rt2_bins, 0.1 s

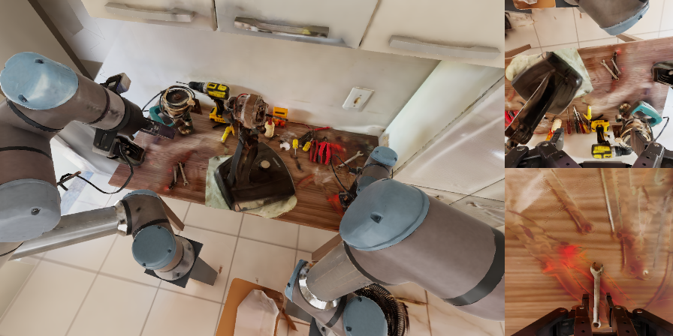R 394 -300 32, -23 -2 -97, 8 -100 0, 23. L 262 357 436, 48 -2 -88, 3 100 0, 88. Camera -42 -6 911, 49 15 -86, 31 -95 1

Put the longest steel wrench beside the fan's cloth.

0 145 130 135 128 120 113 186 128 128 128 128 128 128 0
